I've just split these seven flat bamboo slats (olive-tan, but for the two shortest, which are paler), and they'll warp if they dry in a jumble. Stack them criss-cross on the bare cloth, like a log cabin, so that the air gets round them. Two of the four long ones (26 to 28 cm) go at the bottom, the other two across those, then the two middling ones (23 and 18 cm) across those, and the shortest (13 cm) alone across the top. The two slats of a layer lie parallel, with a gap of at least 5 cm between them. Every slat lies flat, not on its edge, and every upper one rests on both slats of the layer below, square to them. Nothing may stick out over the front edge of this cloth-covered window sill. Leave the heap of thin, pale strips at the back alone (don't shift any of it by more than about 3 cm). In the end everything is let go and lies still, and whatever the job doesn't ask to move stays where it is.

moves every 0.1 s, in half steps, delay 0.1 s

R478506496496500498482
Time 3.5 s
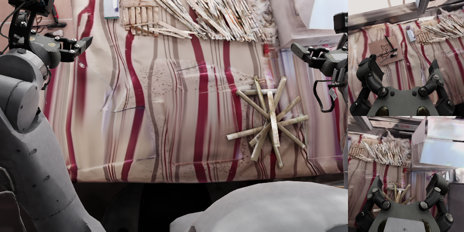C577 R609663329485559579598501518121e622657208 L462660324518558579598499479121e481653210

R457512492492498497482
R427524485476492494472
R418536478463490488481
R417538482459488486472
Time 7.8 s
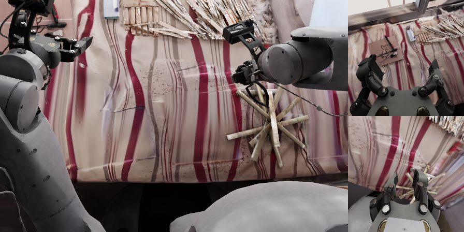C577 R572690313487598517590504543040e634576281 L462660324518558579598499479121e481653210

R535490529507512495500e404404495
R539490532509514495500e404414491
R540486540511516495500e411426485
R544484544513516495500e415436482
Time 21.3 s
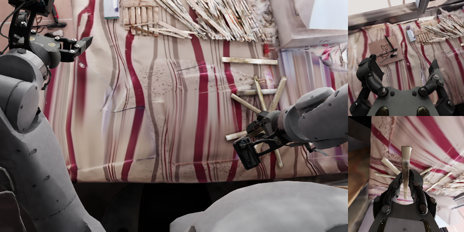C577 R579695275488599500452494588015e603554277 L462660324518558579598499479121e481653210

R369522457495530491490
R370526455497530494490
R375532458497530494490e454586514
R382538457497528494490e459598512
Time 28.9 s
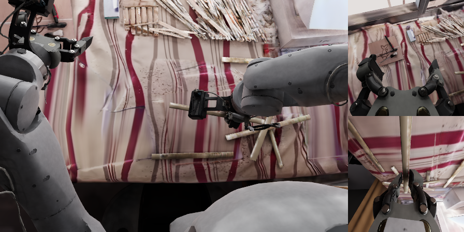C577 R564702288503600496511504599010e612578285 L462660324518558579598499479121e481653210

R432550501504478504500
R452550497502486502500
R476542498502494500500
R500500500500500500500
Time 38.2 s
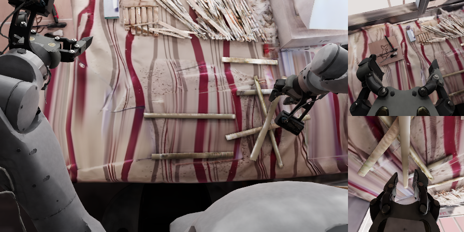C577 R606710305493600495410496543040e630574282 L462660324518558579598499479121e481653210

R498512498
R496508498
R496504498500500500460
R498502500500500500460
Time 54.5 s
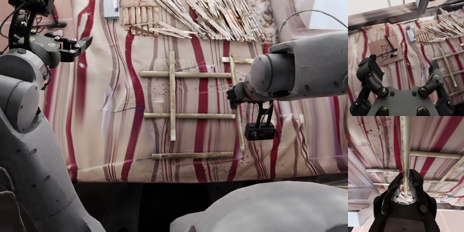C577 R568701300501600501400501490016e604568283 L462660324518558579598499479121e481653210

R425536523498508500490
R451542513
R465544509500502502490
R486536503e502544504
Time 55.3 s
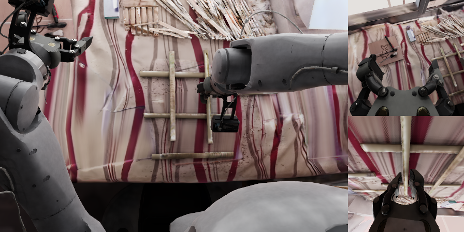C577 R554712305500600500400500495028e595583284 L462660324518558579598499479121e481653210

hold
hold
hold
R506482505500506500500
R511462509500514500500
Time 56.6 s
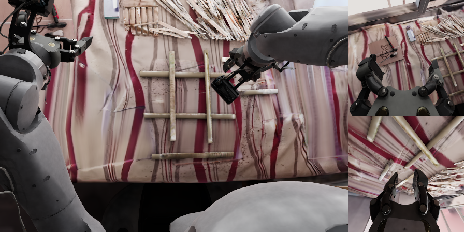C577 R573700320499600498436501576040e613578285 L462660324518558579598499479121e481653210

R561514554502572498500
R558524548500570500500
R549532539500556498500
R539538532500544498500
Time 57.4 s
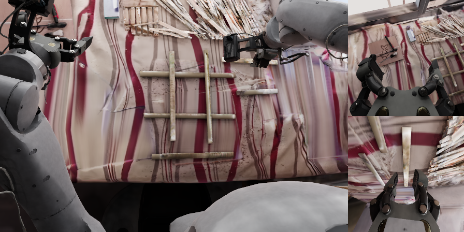C577 R589710334500600499498501600040e617589285 L462660324518558579598499479121e481653210

hold
hold
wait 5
R498512500
R496524500
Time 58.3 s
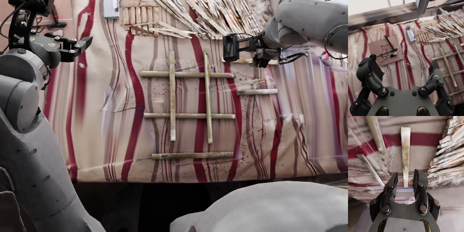C577 R589711334500600499499501600040e616591285 L462660324518558579598499479121e481653210

R496526498
R500520498
R502512500
R500508498
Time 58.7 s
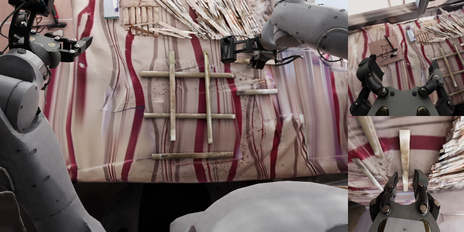C577 R589714334499600499499501600040e615594285 L462660324518558579598499479121e481653210

R500508496500498500460
R503508494500498500460
R504504496500498498473
R506502497500500498486
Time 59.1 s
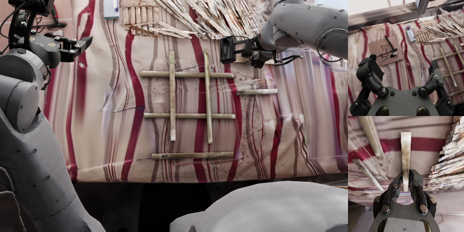C577 R588714334499600499498501600015e615594285 L462660324518558579598499479121e481653210

R507500495500500498486
R505500494500500498486
R506486497e504486500
R504474498e508474501
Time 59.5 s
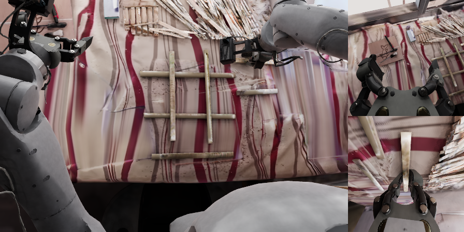C577 R588714334500600500498500600015e615593285 L462660324518558579598499479121e481653210

R504456504
R504446504
R502452504
R502464504
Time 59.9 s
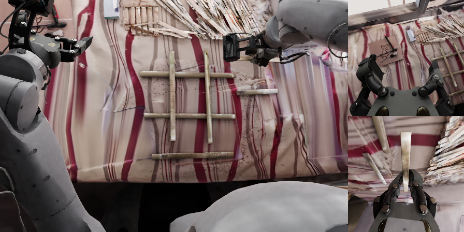C577 R589706333500600499498501600015e617587285 L462660324518558579598499479121e481653210

R502482502
R504492502
R502496500
R502496502
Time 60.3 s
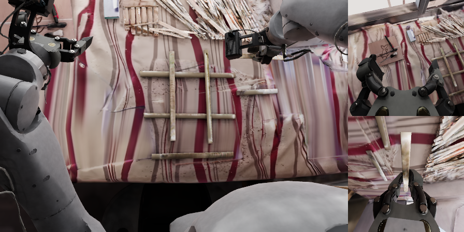C577 R589703333500600499498501600015e618583285 L462660324518558579598499479121e481653210

R502498502
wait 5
R486494495
R473488489
R438484476
R411484465500496500490
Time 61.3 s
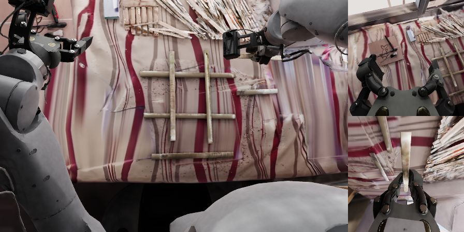C577 R585701332500600500499500600015e616582285 L462660324518558579598499479121e481653210

R392488456498494502490
R390492455
R390500453
R388508449500494500490
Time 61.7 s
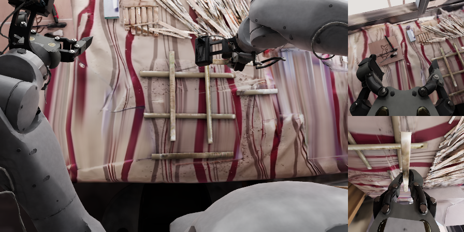C577 R565699325500600500498500600015e607581285 L462660324518558579598499479121e481653210

R396520454
R403528459
R431540467
R450548473
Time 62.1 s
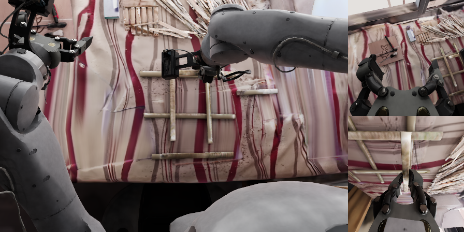C577 R546703317500600500496500600015e595586284 L462660324518558579598499479121e481653210

R475542486
R489532491
R496518496498498500527
R496508496498498500527e508520501
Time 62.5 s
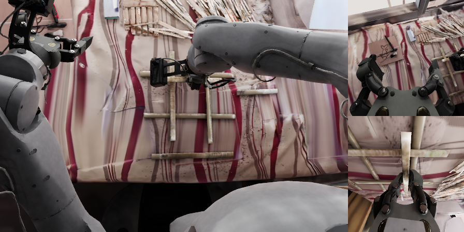C577 R542709315500600500496500600017e590593282 L462660324518558579598499479121e481653210

R498504498500500500520e510514501
R498504496
hold
R498502496
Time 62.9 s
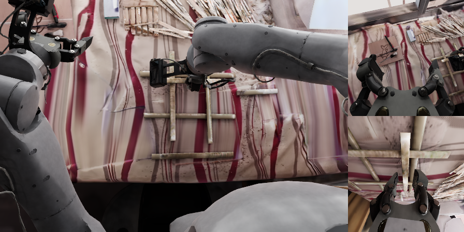C577 R541710315500600500495500600039e591595282 L462660324518558579598499479121e481653210

hold
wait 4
R501484494
R501466488
R504450456
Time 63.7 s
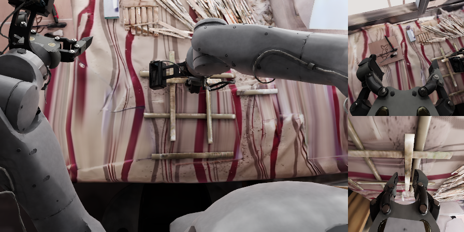C577 R541708313500600499495501600039e592593282 L462660324518558579598499479121e481653210

R509444425
R510460390
R511474383
R512494375
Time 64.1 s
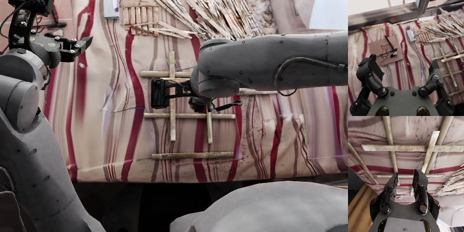C577 R542700296500600500496500600039e596582284 L462660324518558579598499479121e481653210

R510504374
R511518383
R508528392498496500500
R506538416
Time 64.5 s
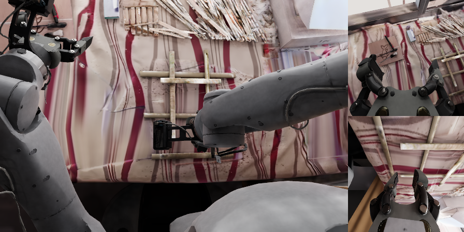C577 R544702272500600500496500600039e596582284 L462660324518558579598499479121e481653210

R504542436e492552499
R503536466e502548500
R504530478
R502516498
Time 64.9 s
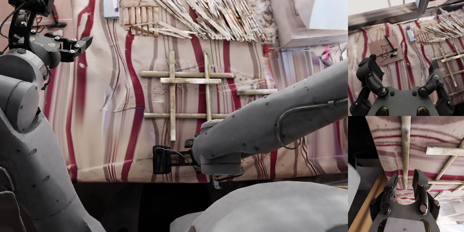C577 R544709261500600499494501600039e594589283 L462660324518558579598499479121e481653210

R502506502
hold
hold
R500510502
R500520502
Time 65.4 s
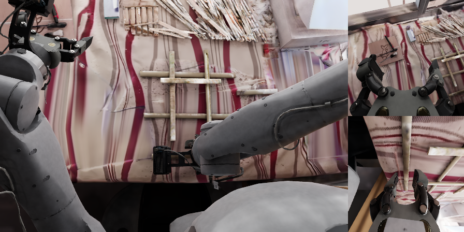C577 R545711261500600499494501600039e594591283 L462660324518558579598499479121e481653210

R500522502
R500518500
R500512500e512522501
R500508500e516522502
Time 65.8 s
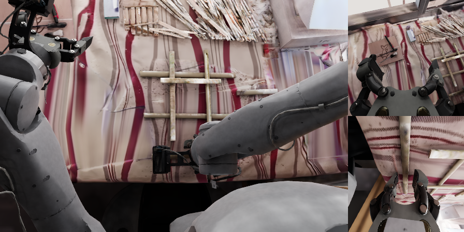C577 R545714261500600500494500600039e593593283 L462660324518558579598499479121e481653210

R500508498500502502461
R500508500500500502461
R502504504500502500474e500508500
R503502506500502500486
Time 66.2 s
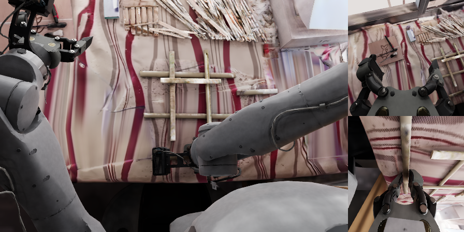C577 R544714261500600499494501600015e595595283 L462660324518558579598499479121e481653210

R501504506502502500486
R504504504502502500486
R504490504
R502476504
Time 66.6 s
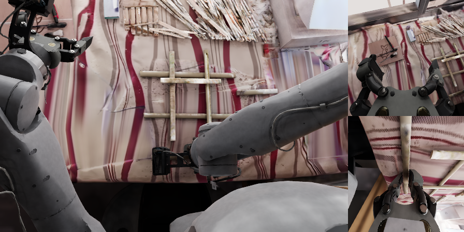C577 R545714261500600499494501600015e596595283 L462660324518558579598499479121e481653210

R502456504
R501446506
R501456506
R501468506
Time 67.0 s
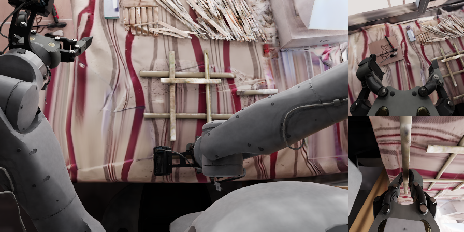C577 R545706261500600499494501600015e597590284 L462660324518558579598499479121e481653210

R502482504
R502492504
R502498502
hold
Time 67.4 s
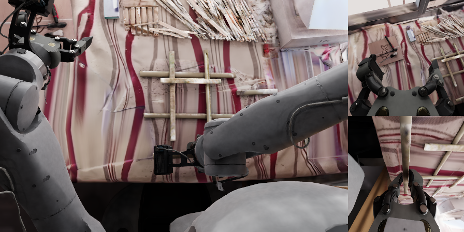C577 R545703261500600500495500600015e598587284 L462660324518558579598499479121e481653210

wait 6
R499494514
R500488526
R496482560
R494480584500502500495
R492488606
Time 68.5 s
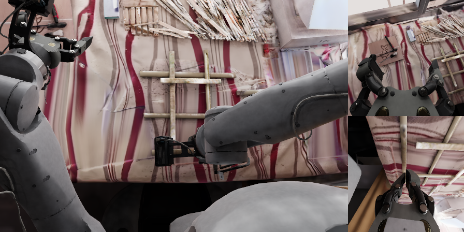C577 R545700268500600498494502600000e600585285 L462660324518558579598499479121e481653210

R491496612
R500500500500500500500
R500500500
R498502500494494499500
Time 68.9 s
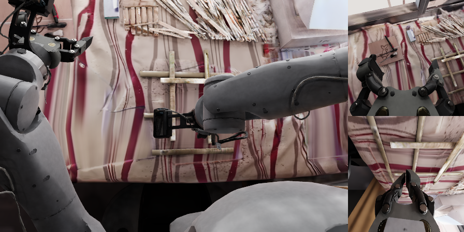C577 R544699280500600499495501600000e602584285 L462660324518558579598499479121e481653210

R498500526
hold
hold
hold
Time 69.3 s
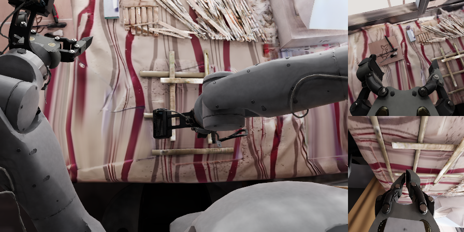C577 R543699281500600498494502600000e602583285 L462660324518558579598499479121e481653209

R514492499500494500514 L513506489497504506491
R530482497502486500508 L528510481493508511491
R569476495502470502510 L558522457486516523484
R601474490500456502500 L582530442483524531489e487494449
R624476490500454498510 L597536433479530532484e475490445
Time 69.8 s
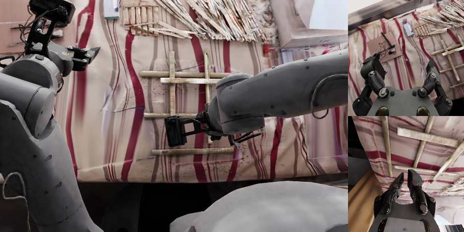C577 R552696280499600498477502597011e608577285 L470663318516566574595509471106e481653206

R624478490502452500507 L597540427477532534489
R624482488500450500511e565432476 L599538429477536532484
R628484486500452498508e561434470 L601538429477536530490
R628484488502452498511 L599540431477536528485e466492497
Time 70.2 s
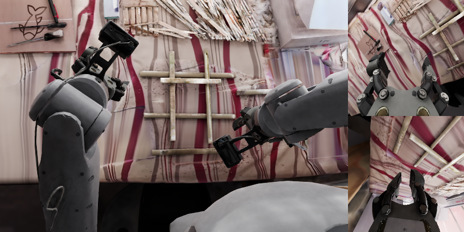C577 R576692278499600499442500581023e623565281 L489671303513581558582524447087e475650199

R626484484500452500508 L601542429475540526489e347454550
R626486484500452500511 L595542431475540526484
R626486484500454498507 L583546428477544530489
R612488485498460498505e532456461 L579550429477546528485
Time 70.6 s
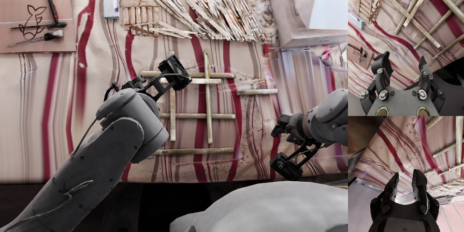C577 R601689275499600500415499553037e636555274 L510679289513591539562524425068e452641213

R598490487500466498500e515460467 L581552433475546526489e484412693
R569494493500476498500 L580554437476546524484e534440668
R543496492498488498500 L584554442478546520489e572470633
R518498498 L582558446479540514490
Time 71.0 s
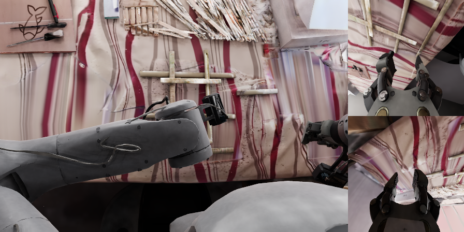C577 R618688273500600500405500532040e640548268 L528690274507598518532515406049e448628245

R506500499 L575562449479536510495
L559562455483526506500
L543558466487518505500e557500534
L524546478492510503500e535484535
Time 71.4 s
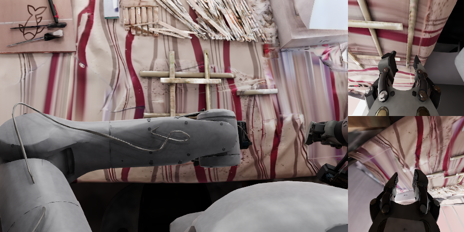C577 R619688273501600500405501531040e640548267 L542702264503600503509503400042e463631255

L506532499498506504500
L500516502
L500506500
hold
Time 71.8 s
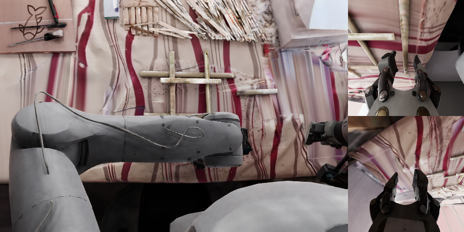C577 R619688273501600500405501531040e640548267 L544708263502600500505500400042e468629259

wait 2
L504508498
L508518501502500498500
L504520500
L500518498e508482521
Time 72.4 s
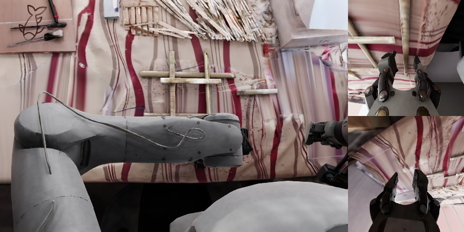C577 R619688273501600500405501531040e640548267 L545710263502600501505501400042e469629260

L500512498e509474527
L495504506
L498502504500500500460
L500500502500500500460
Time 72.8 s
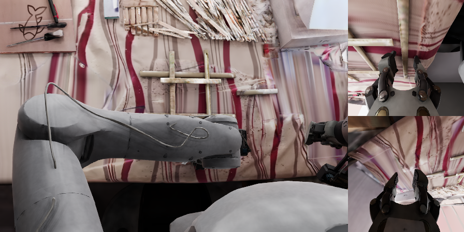C577 R619688273501600500405501531040e640548267 L545712263503600501505501400035e470627262

L498500500500500500473
L500500500500500500486
L500500500500500500487
L500500500500500500487
L500486500
L500472500
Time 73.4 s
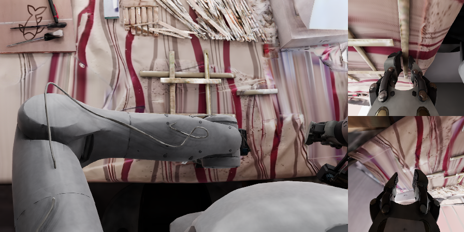C577 R619688273501600500405501531040e640548267 L545712263503600501505501400015e469626263

L502456502e499464528
L500448504e499454534
L499456508
L500470504
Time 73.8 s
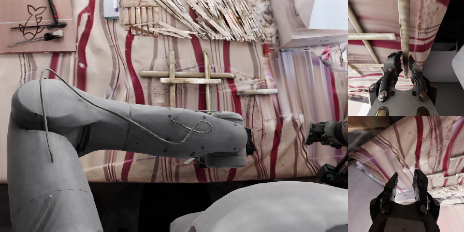C577 R619688273501600500405501531040e640548267 L545704263503600501505500400015e469621267

L500484502
L500494502e505484513
Le505484513
hold
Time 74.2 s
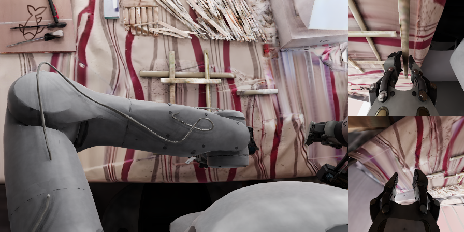C577 R619688273501600500405501531040e640548267 L544701263503600501505501400015e469618268

hold
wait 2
L500490518
L498482538
L494482588
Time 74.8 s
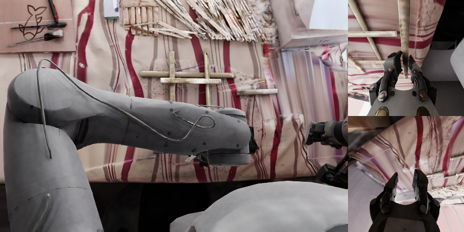C577 R619688273501600500405501531040e640548267 L545700265503600500504500400015e469616270

L489486619502500502490e507450527
L488502623e516458526
L489518611504500502490
L489540571
